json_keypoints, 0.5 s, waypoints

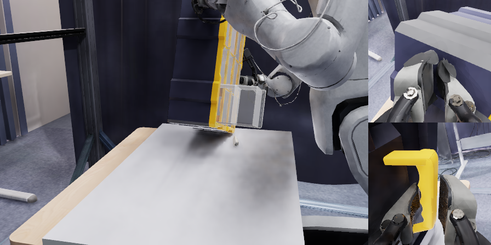R 370 -345 183, 93 34 17, 37 -87 -32, 19. L 381 -93 450, 43 -89 -13, -90 -44 -1, 0. Camera 162 1036 429, 23 -93 -29, -97 -24 0
{"right": {"points": [258.8, -385.0, 162.4, 362.6, -327.4, 189.0, 377.3, -361.7, 176.6]}, "left": {"points": [328.8, 14.3, 465.0, 372.0, -97.0, 449.5, 390.0, -88.3, 449.7]}}

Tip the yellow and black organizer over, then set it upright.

{"right": {"points": [250.6, -394.7, 145.1, 357.5, -346.0, 171.6, 365.1, -362.8, 163.8]}, "left": {"points": [322.0, -21.5, 477.7, 362.0, -133.8, 461.1, 380.3, -125.6, 461.1]}}
